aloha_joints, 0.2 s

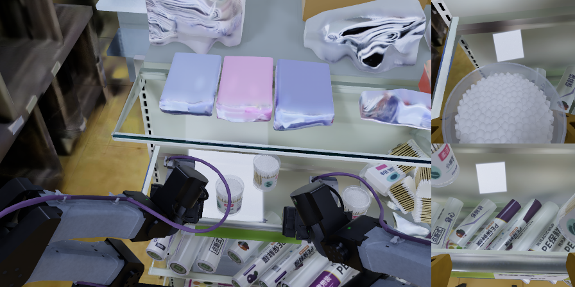R joints 42 46 11 -15 29 29, 210 -147 63, 74 2 -67, 3 -100 1, 83. L joints -40 55 11 -3 -33 -24, 234 151 66, 79 5 -61, 0 -100 -8, 61. Camera -354 -2 846, 69 8 -71, 12 -99 0
[-0.697, 0.953, 0.184, -0.046, -0.576, -0.425, 0.65, 0.731, 0.796, 0.192, -0.270, 0.498, 0.512, 0.89]

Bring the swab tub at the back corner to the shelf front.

[-0.791, 1.227, 0.328, -0.056, -0.957, -0.829, 0.52, 0.658, 0.937, 0.185, 0.051, 0.239, 0.219, 0.91]
